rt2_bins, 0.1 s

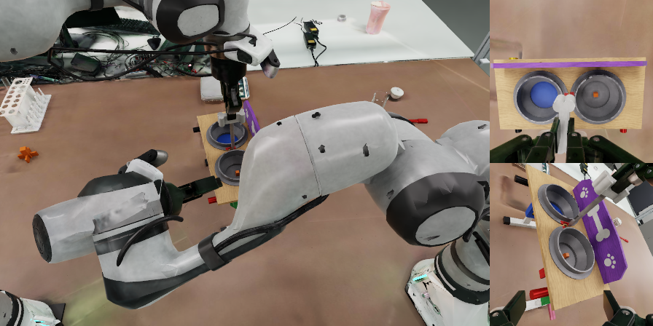R 202 53 259, 57 -58 -58, -13 -76 63, 88. L 360 -20 339, 0 0 -100, -99 -14 0, 12. Camera -202 3 857, 62 -6 -79, -10 -99 0

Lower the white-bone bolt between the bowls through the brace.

0 128 128 128 128 128 128 0 128 128 127 128 128 128 254
